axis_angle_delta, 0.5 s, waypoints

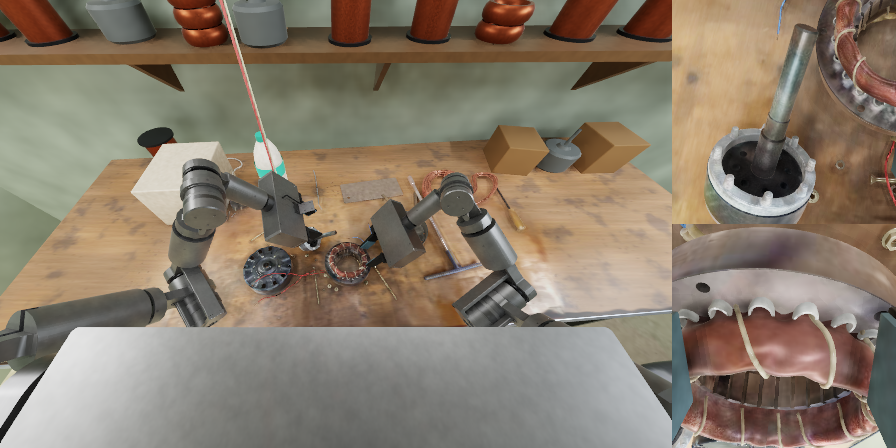R 362 -89 80, -11 52 -84, -98 -21 0, 51. L 405 67 174, 26 -51 -82, -96 -24 -15, 62. Base. Head 0 54. Camera 77 1 633, 58 1 -82, 0 -100 -1

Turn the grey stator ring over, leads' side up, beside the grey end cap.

right position: -2.8 1.1 1.1; rotation: -0.55 -0.34 0.76 31.5; gripper: 5.1
left position: 0.0 0.0 0.0; gripper: 6.2
base: 0.0 0.0 0.0
